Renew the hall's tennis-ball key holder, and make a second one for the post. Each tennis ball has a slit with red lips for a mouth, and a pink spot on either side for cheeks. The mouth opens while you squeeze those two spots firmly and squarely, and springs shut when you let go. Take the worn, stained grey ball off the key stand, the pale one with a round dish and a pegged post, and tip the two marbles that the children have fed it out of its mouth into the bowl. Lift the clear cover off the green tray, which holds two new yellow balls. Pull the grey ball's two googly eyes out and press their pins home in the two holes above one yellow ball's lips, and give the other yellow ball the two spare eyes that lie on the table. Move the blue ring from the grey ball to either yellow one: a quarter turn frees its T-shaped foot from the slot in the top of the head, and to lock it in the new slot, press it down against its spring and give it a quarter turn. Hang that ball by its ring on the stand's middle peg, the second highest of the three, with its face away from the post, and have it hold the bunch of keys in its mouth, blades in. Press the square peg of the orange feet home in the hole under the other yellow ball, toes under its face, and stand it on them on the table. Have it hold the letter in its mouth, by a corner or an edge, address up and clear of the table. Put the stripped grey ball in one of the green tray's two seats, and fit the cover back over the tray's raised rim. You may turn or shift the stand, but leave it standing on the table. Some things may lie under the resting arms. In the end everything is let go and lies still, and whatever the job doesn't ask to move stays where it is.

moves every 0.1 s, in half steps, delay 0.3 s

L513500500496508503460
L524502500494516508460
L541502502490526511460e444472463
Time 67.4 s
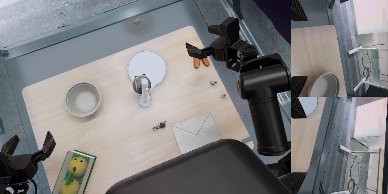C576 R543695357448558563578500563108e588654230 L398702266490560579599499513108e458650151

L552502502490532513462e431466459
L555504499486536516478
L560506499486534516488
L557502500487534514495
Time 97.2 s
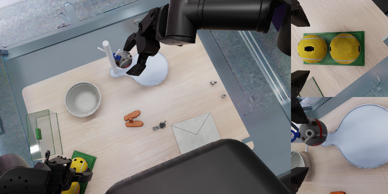C576 R478698329449585487517495402092e575601307 L434713233502599511404499529092e386607186

R500508515503484499500
R499508513503486499500
R499510513503486499500
R500510509502484501500
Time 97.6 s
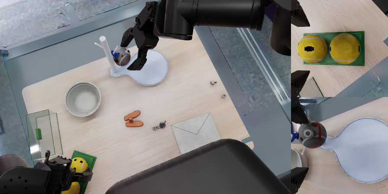C576 R477699333450585483530498405093e571601308 L434713233502599511404499529092e386607186

R499510506502488501500
R501508503
R502506496
R503506495
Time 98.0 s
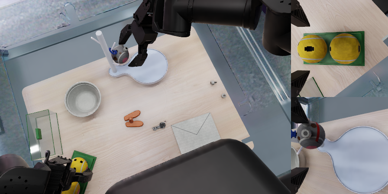C576 R476699336452585479540500408093e567601308 L434713233502599511404499529092e386607186

R503506495
R503506495
R502506496
R502506496
R503506495
R503506495
R503506495
R503506495 L499516497
R503506495 L497530496501498498500
R503506495 L501524494
R503506495 L500520496
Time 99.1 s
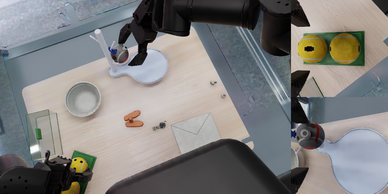C576 R476700337452585479541501409093e566602307 L434713233502599511404499529092e387607186

R503506495 L500522500
R503506495 L500522500
R503506495 L500518500
R503506495 L502512501
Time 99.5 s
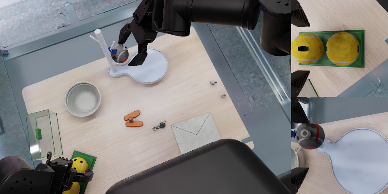C576 R476700337452585479541501409093e566602307 L433718233503599512404499528092e387608186

R503506495 L502512501
R503506495 L502514501
R503506495 L500516500
R503506495 L500512500
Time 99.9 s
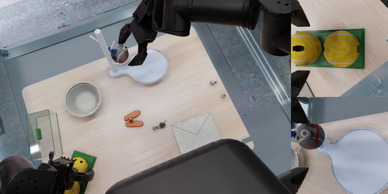C576 R476700337452585479541501409093e566602307 L433721233503599511404499528092e387610187

R503506495 L500506500498500499475
R503506495 L502502501498500499475
R503506495 L501500503500500500480
R503506495 L498498504502500501492
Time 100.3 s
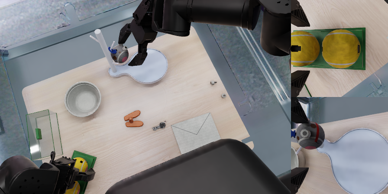C576 R476700337452585479541501409093e566602307 L433724233503599511404500528090e388611188

R503506495
R503506495
R503506495
R503506495 L499500502500500500507
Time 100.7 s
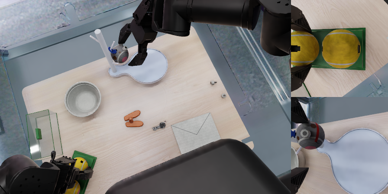C576 R476700337452585479541501409093e567602307 L434724233503599511404500528071e388611188

R503506495
R503506495
R503506495
R503506495
R503506495
R503506495
R503506495
R506506492
R508506488
R509506486
R509506486
R509506485
R509506485
